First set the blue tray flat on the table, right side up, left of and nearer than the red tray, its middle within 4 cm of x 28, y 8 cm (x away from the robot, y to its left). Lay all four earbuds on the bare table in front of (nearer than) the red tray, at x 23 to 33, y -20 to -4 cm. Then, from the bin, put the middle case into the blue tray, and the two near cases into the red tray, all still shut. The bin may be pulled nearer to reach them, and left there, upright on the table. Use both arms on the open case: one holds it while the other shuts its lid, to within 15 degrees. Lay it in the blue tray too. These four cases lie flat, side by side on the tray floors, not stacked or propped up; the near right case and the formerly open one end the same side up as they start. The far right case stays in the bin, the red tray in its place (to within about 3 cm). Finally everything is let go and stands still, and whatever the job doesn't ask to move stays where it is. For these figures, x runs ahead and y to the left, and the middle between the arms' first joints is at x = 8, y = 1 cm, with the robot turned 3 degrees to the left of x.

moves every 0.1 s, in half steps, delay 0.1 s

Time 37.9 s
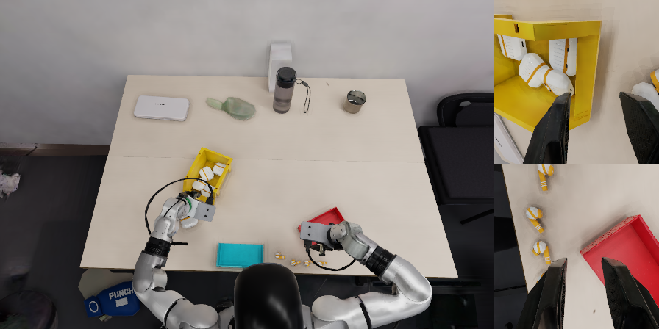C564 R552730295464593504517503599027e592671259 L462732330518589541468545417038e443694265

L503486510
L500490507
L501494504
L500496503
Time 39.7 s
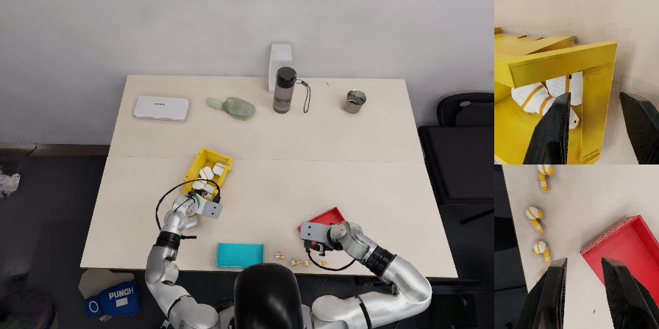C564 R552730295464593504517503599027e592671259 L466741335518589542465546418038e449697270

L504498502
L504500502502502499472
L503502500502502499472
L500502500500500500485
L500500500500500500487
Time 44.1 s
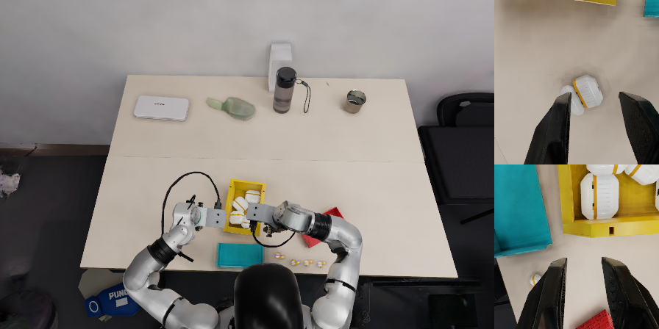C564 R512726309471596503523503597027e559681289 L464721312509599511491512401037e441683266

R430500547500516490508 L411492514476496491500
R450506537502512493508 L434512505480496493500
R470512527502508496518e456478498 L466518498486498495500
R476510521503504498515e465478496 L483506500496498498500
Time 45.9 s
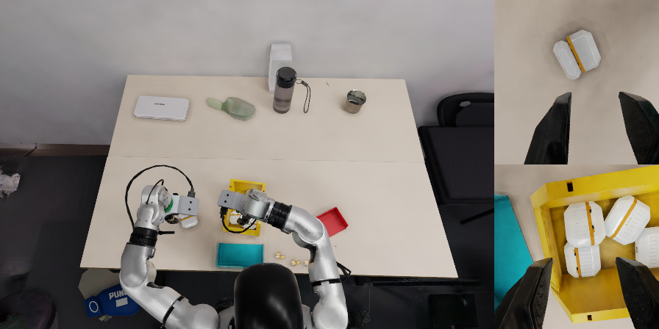C564 R497727316477597504526502597048e538675291 L451721314513599499492500400037e441677268

R494530515500472490505
R498552514501480492500
R505566514504492495500
R510562510
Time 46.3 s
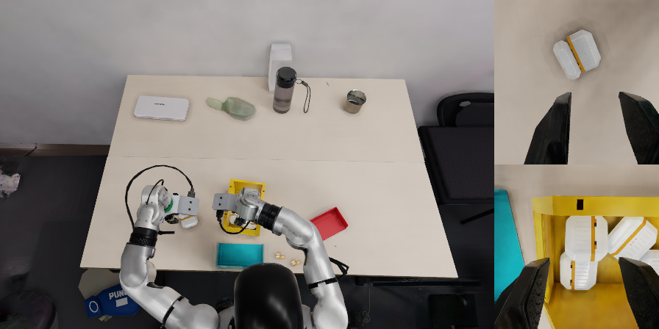C564 R496733317480598501513502599053e534675290 L451721314513599499492500400037e441677268

R507546510
R507524510
R508512507
R509506506
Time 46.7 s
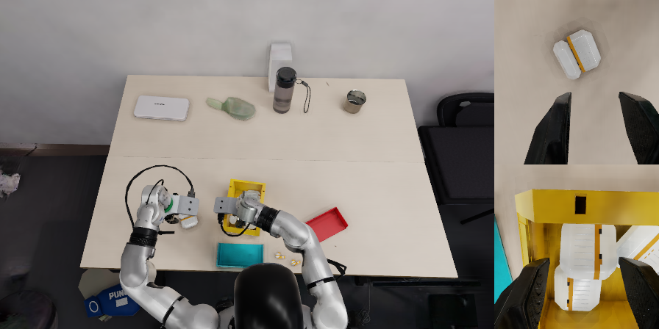C564 R496740317480598501512502599053e533680289 L451721314513599499492500400037e441677268

R508506504
R508506504
R508508504
R507506502499502498476
R504504502499502498476
R500504500500500500487
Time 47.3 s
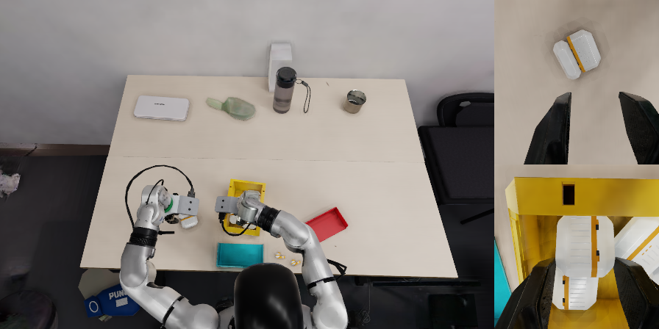C564 R497740318481598502514501599043e533680289 L451721314513599499492500400037e441677268

R500502500500500500487
R500502497500500500487
hold
hold
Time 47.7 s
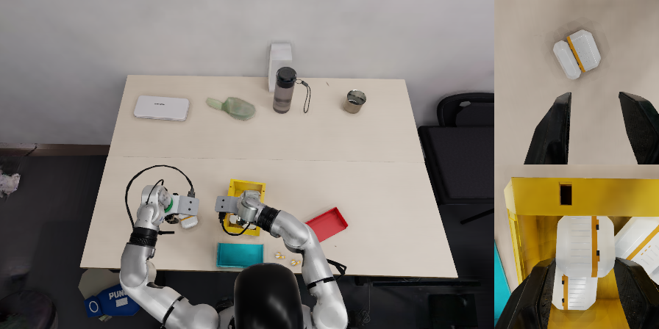C564 R497740318481598502514501599043e533681289 L451721314513599499492500400037e441677268

hold
hold
R506484498
R510466497
R512428496
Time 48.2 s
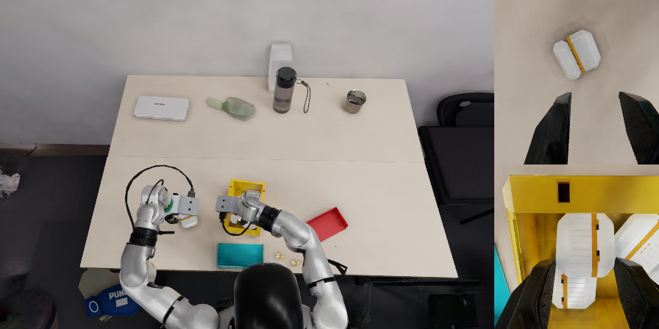C564 R499739318482598502515501599043e536678290 L451721314513599499492500400037e441677268

R508396497
R529392488499496508490
R552406479497494512490
R586440471497492520490
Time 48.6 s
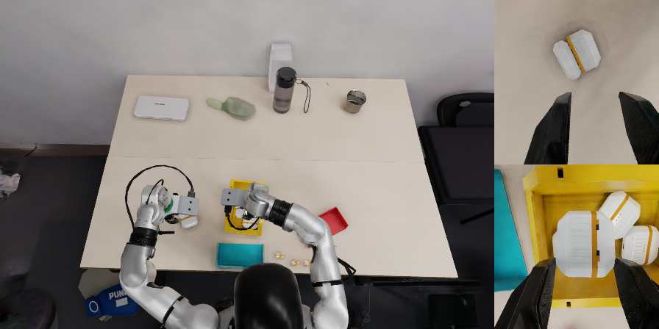C564 R507723319480598503517501598043e547670290 L451721314513599499492500400037e441677268

R596468461499488526490
R608484461500488530490
R600486460501484532490
R599484465504482532490
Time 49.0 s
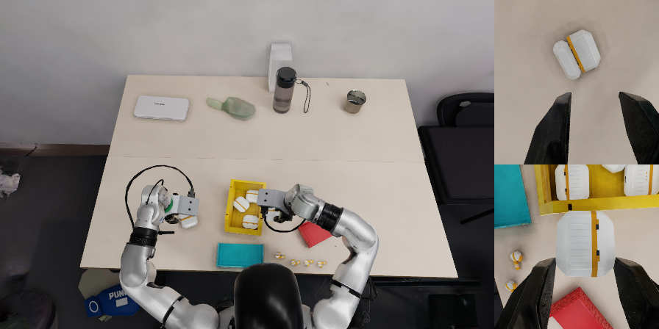C564 R530720313466594500518506598043e572668282 L451721314513599499492500400037e441677268

R600484470506482531490
R602496473507482532490
R604506475505484534490
R585542486507486532490
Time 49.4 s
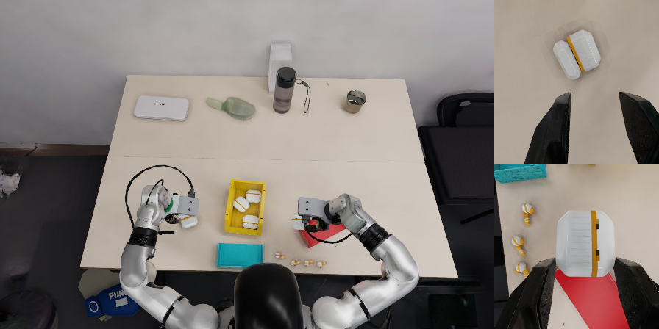C564 R551722306449586497512510599043e587670268 L451721314513599499492500400037e441677268

R564570495510488533490
R534566502509490526490
R519544508510494520490e498552507
R508514511508498511490e500532503
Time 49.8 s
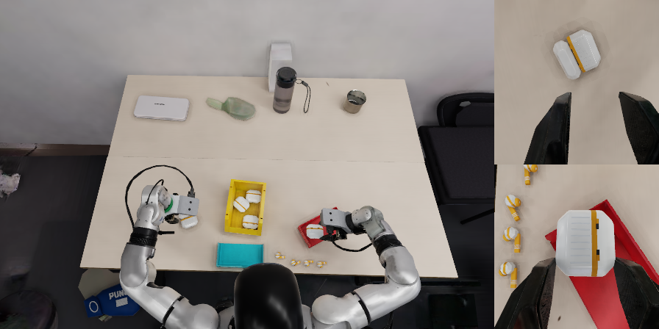C564 R559736304436577495505511599043e590676265 L451721314513599499492500400037e441677268

R505496514508500504490
R501484514507500502490
R500490507
R502490509
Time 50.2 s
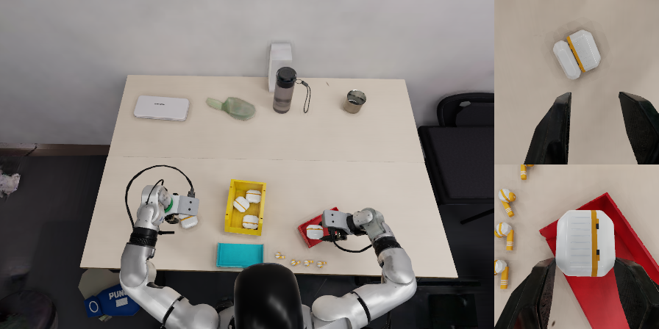C564 R560736304435576496505509599043e590680265 L451721314513599499492500400037e441677268

R500490507
R499492506
R498494504
R500496503
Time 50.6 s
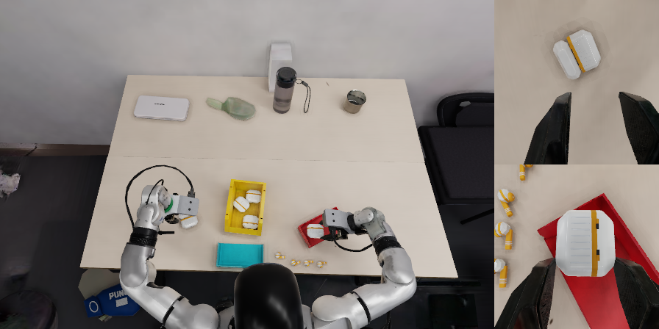C564 R560736305435576496504509600043e589680265 L451721314513599499492500400037e441677268

hold
hold
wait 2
R501520502
R502540503
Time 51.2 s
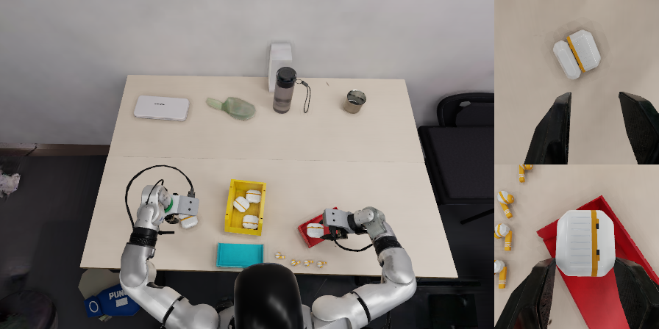C564 R560736305434575497504508600043e589680266 L451721314513599499492500400037e441677268

R503550500
R506550495
R506532495
R505520494
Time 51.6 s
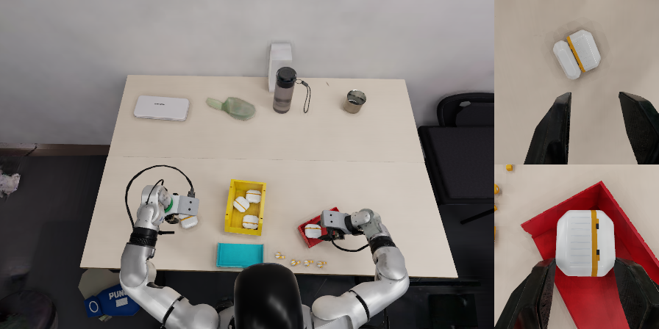C564 R560742306433575497504508600043e588684267 L451721314513599499492500400037e441677268

R505510494
R501510492
R501508492497498500514
R501508492497498500506
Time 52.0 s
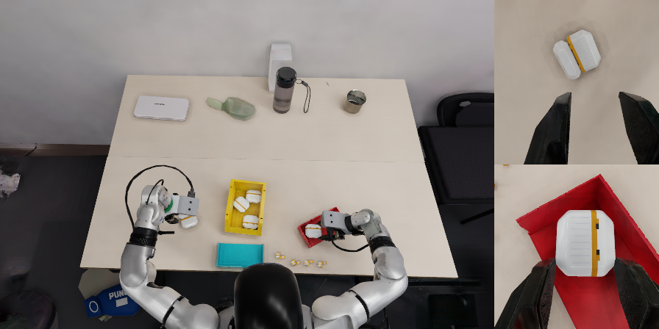C564 R560743306434575497504507600046e588685268 L451721314513599499492500400037e441677268

R501506494
R502504496
R500502497
hold
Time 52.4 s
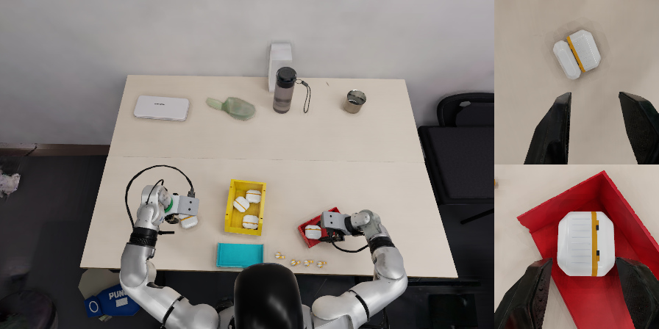C564 R560743306434575497504508600049e588685267 L451721314513599499492500400037e441677268

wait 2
R499478498 L519500508
R500458500 L536500515501498502500
R487426510502502489500 L576498531504496505500
R474404522502506479500 L606498541505494506500
R460416533501510452500 L622498549506492508500e567488562
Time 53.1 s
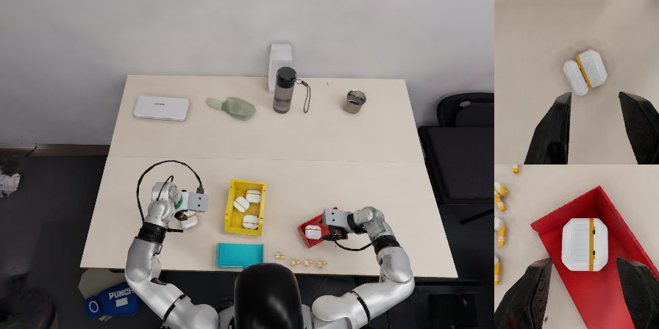C564 R560734307438578498506507600049e589679267 L460722318514599500494501400037e445678272

R452444539498516431500 L620500550506490511500e582484563
R462482533499516436500 L616504545503490510500
R482510523499516448500 L611510544503488510500
R502514513500512470500 L577514540506486508510
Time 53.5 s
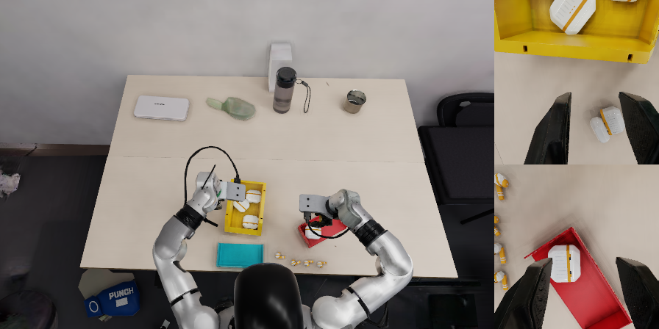C564 R551725313467594500512504599049e585671273 L485722326510599503495503400037e460677283

R503502510503506488500 L550520533507488510510
R503496508 L524524525506490508518
R499494508 L520526520506496508514
R498494507 L506514515506498505507
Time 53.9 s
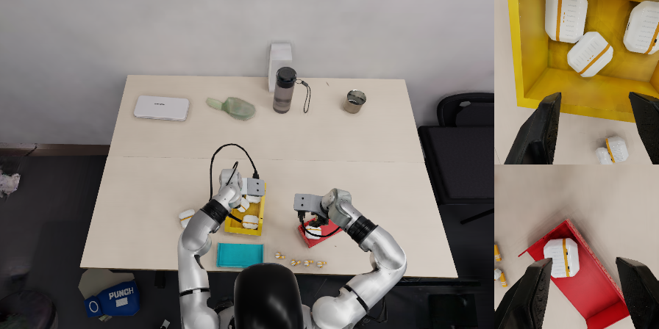C564 R552727314475597500517504598049e583672276 L496727331507600505502505400059e474679287

R498494507 L500506507504500505500e508492501
R498494507 L495498504e501488502
R498494504
R498496504 L500496503
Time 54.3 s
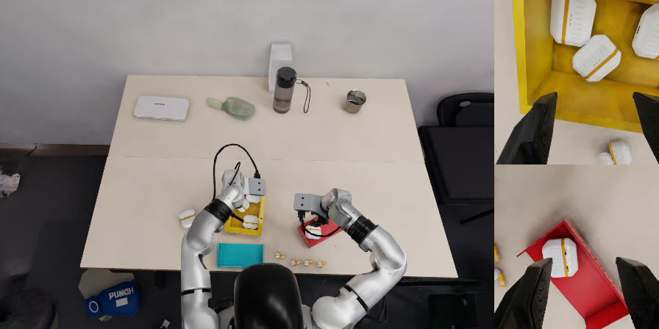C564 R552727314475597501517503599049e583672276 L496728331506600505503505400059e475678287

R498496501 L501494504
L501496504
hold
hold
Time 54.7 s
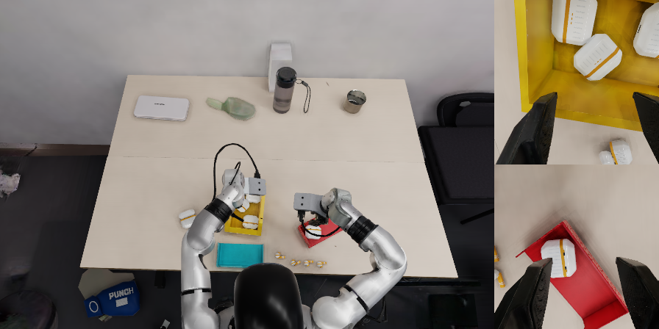C564 R552726315475597502517502599049e583672276 L496728332505600506502506400059e476678287

hold
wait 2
L509516496500498500505
L518532491500496500505
L516568491
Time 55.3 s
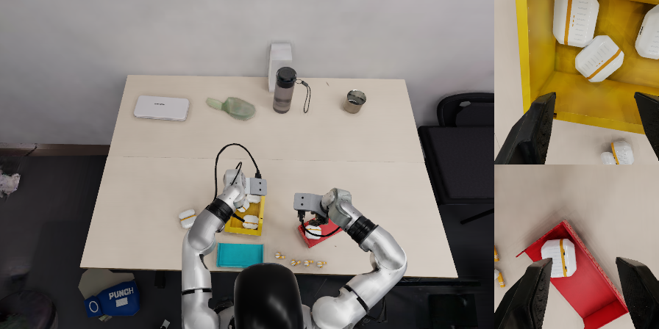C564 R552726315475597502517502599049e583672276 L497730332504600507503507400064e477680287

L508590494
L499580498
L495558504
L497530502
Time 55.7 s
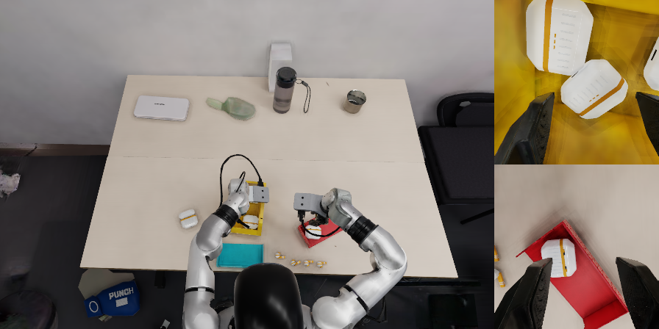C564 R552726315475597502517502599049e583671276 L499744331505600506503506400064e480686286

L496514501
L494506499
L494506499
L496506498
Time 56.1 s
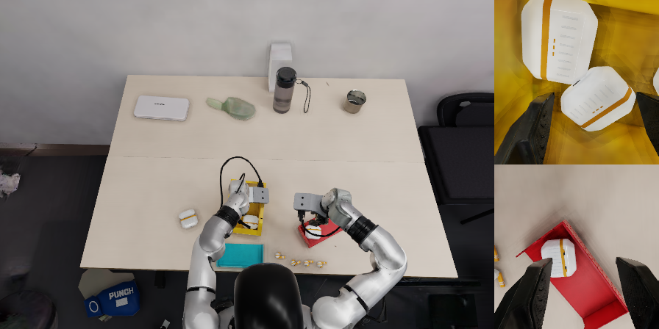C564 R552726315475597502517502599049e583671276 L499745331505600507503507400064e481687286

L496506498
L499504498500500500477
L499504498501500502477
L499502498501500502487
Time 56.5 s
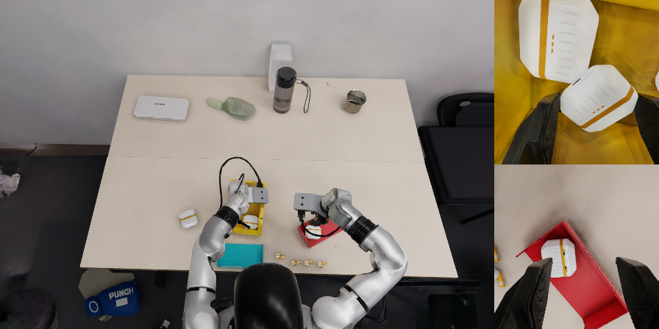C564 R552726315475597502517502599049e583671276 L499745331505600507504507400055e481688286

L499502498500500500487
L499502498500500500487
hold
hold
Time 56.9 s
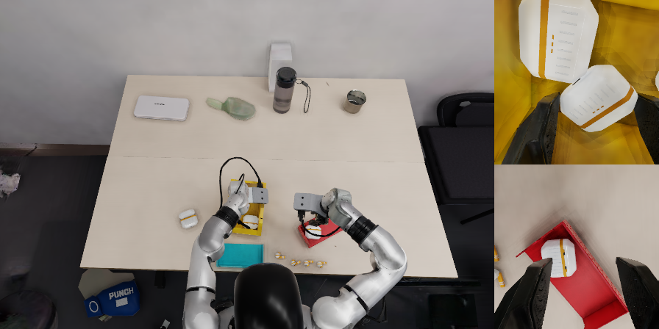C564 R552726315475597502517502599049e583671276 L499745331505600507503507400055e481688286

hold
hold
L504484499
L510464497
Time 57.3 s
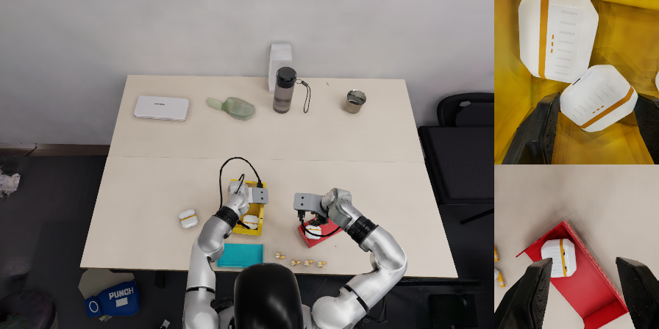C564 R552726315475597502517502599049e583671276 L498745331505600507504507400055e480687286

L518426491
L526396488
L528418444500530497490
L527452402499556496490
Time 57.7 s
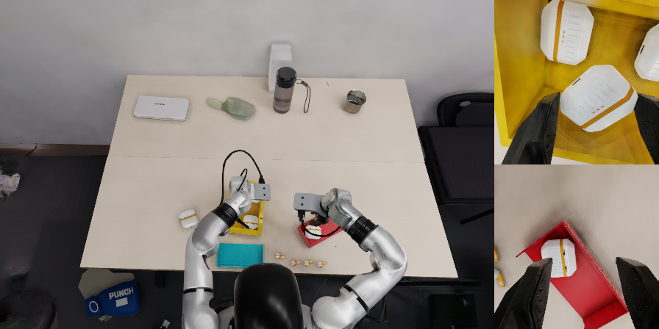C564 R552726315475597502517502599049e583671276 L500733329504600508503508400055e476682287

L527478367499578496490
L535488351498586494490
L531502354500586493490
L527512362501584492490
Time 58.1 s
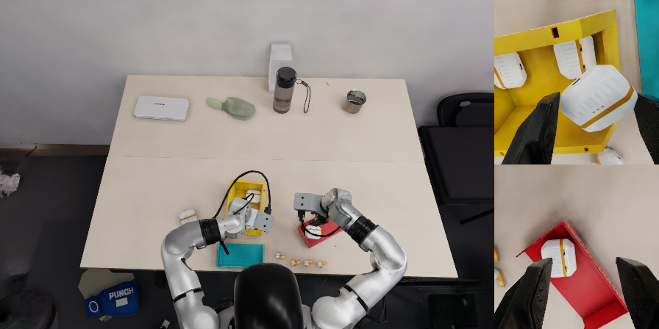C564 R552726315475597502517502599049e583671276 L503730305508600504457507410055e461679284

L521522402502566493490
L516528441504550495490
L510518477503526498490
L507506492503512498490
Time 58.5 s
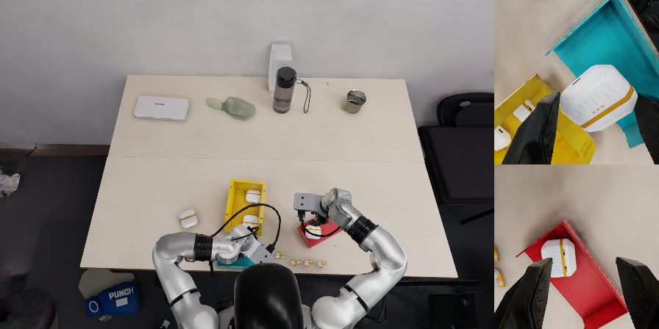C564 R552726315475597502517502599049e583671276 L505735291511599500431508428055e457681282

L506498501
L506496501
L506496501
L506496501
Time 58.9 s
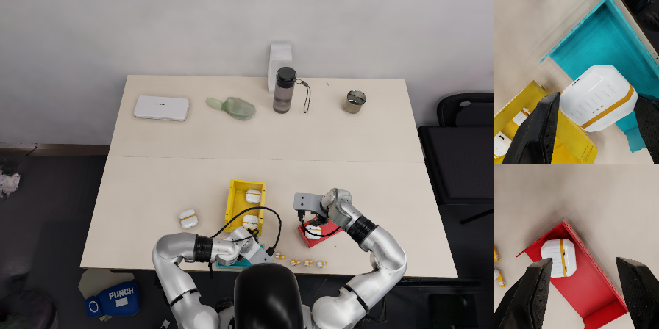C564 R552726315475597502517502599049e583671276 L505735291512599501430509429055e457681281

L506496501
L506496501
L503498500
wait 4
L503512498498504501490
L508526497497506500490
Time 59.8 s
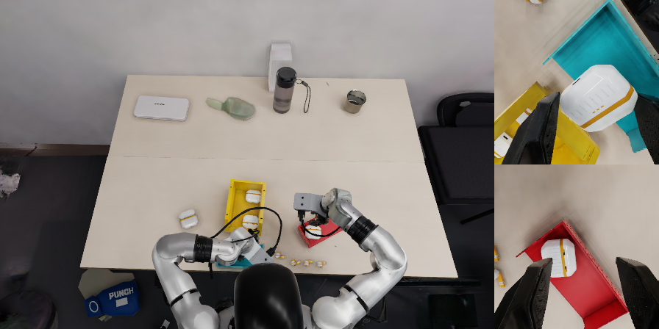C564 R552726315475597502517502599049e583671276 L506735291513599501429510430055e457682281

L505546496
L502558499
L498550501
L497538502
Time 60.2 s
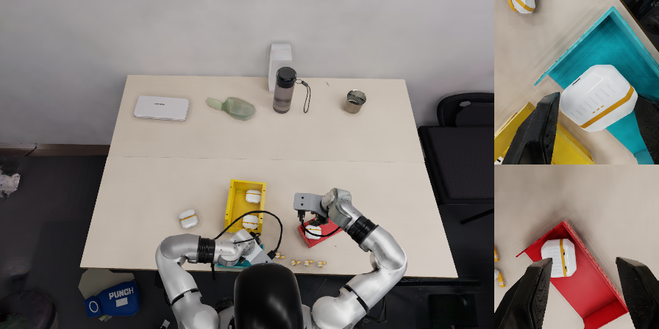C564 R552726315475597502517502599049e583671276 L507742290513599500428510431055e458686281

L497522502
L497512500
L497504500
L499504498
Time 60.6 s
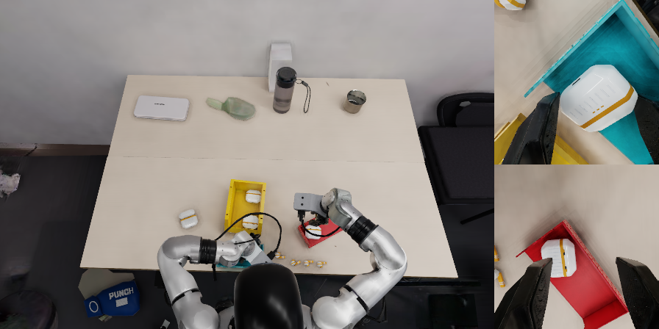C564 R552726315475597502517502599049e583671276 L507745290513599500428510432055e459688281

L496502498500500503514
L497500500500500503506
L496500498
L498502497
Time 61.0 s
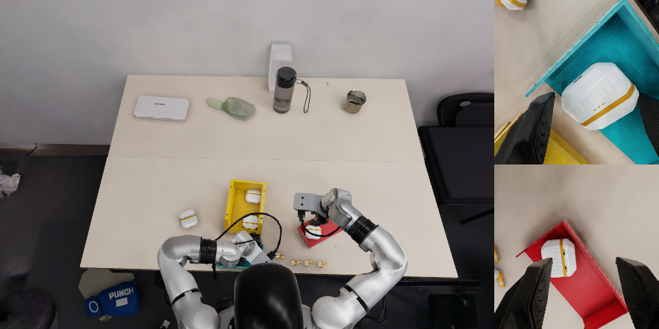C564 R552726315475597502517502599049e583671276 L507746290513599501428510431061e459688281

hold
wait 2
R488484501499500498500 L498480497
R478466501498498497500 L497460500
R442450499492498493500 L486440505501488494500
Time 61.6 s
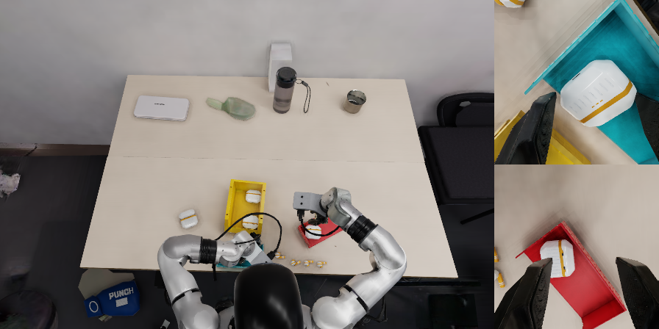C564 R550723316476597503516501599049e579670278 L506743290511599501427509432061e457686281

R413444498487498490500 L476432511503476488500
R386466498485502486500 L466448515506452478500
R384490502485508486500 L469464516508438471500
R377506503486508488500 L463482520510426467500
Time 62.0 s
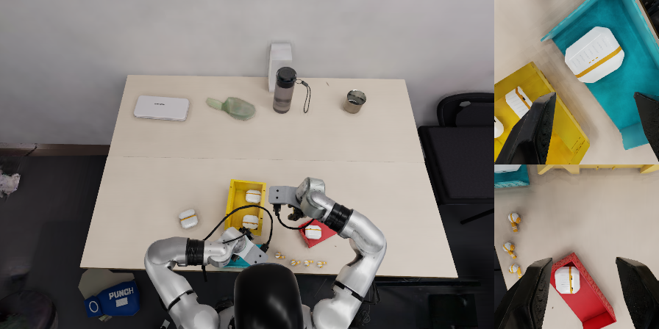C564 R532716315480598496511506599049e568667285 L501735293519598507443516419061e451683277

R376504508487508490500 L456484528513424468500
R397538510489508488500 L451486534514424469500
R422572513490508487500 L450484537516424468500
R462578516492508489500 L449482538516424468500
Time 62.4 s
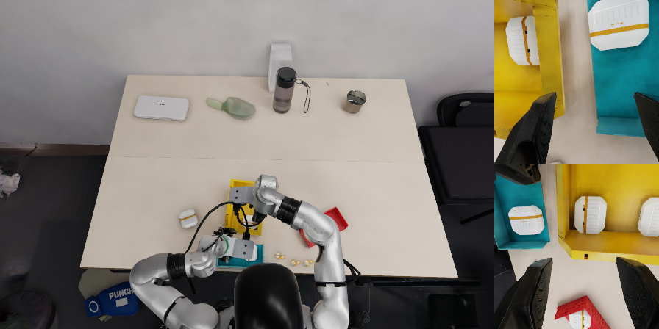C564 R506722314487598486512516598049e541670291 L491734297530592525496528404061e442691265

R488566517496506491500 L444482539517422470500
R509534518502506493500 L441480542518422471500
R510514513504502495500 L440480540517422470500
R509504508 L436482541516422471500
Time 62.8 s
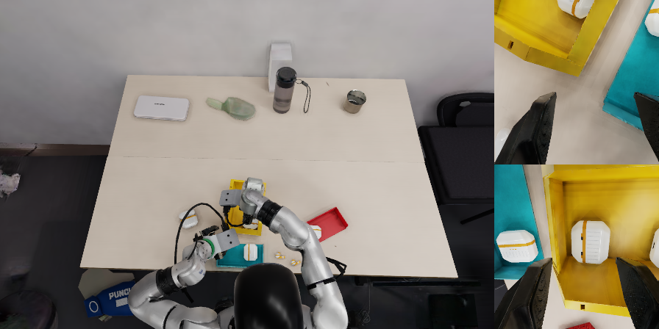C564 R503729315489598484514518597049e532676289 L482733302530583546546530416061e441701254

R509504506 L433484538517420472500
R507504502 L428488534515420474500
R507504502 L424490532514418475500
R507504502 L429492528510420473500
